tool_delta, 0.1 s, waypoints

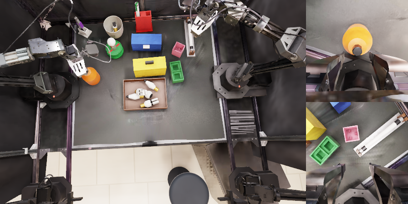R 204 777 480, -12 99 8, 59 0 81, 40. L -344 867 337, -1 100 1, 42 1 -91, 43. Camera 1020, 0 98 19, 100 0 0

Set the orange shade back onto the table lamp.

R500500501500500500501 L498499518500500498499
